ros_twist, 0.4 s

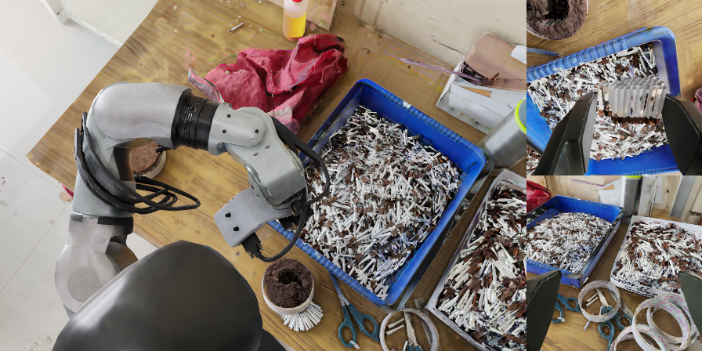R 176 -261 218, 85 45 -26, 46 -89 -1, 82. L 244 66 134, 12 -2 -99, 24 97 1, 45. Camera 102 -44 756, 23 26 -94, 71 -70 -2

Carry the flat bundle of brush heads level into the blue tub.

right_twist: {linear: {x: 0.000, y: 0.000, z: 0.000}, angular: {x: 0.00, y: 0.00, z: 0.00}}
right_gripper: {position: 0.082}
left_twist: {linear: {x: 0.058, y: -0.053, z: -0.122}, angular: {x: 0.01, y: 0.02, z: 0.29}}
left_gripper: {position: 0.035}
